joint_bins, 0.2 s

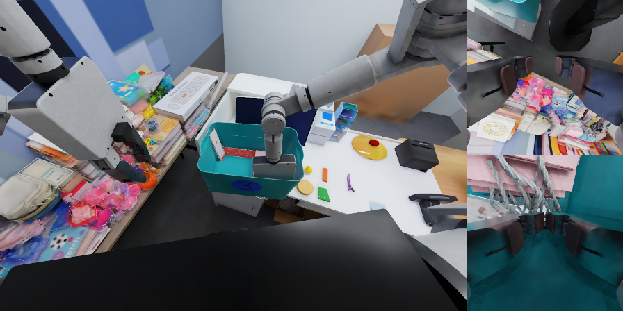R joints 16 93 -40 -84 117 65 85, 320 -248 13, -10 -19 -98, -25 -95 21, 17. L joints -22 78 -31 -97 -120 120 -9, 331 234 345, 0 1 -100, -100 5 0, 60. Torso joints 268. Base. Head -9 54. Camera 62 -10 745, 57 -8 -81, -14 -99 0

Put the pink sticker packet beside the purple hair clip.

128 128 128 128 128 128 129 43 128 128 128 128 128 128 128 149 128 128 128 128 128 128
